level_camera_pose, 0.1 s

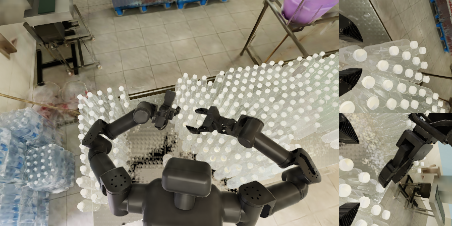R 123 926 442, -75 50 43, 50 0 87, 105. L 30 942 528, 27 71 65, 92 1 -39, 50. Camera 1196, 1 89 46, 100 -1 0
R531732361425550543550500587105 L507735382527571565592501461050

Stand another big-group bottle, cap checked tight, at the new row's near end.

L508739384527571565592500461050
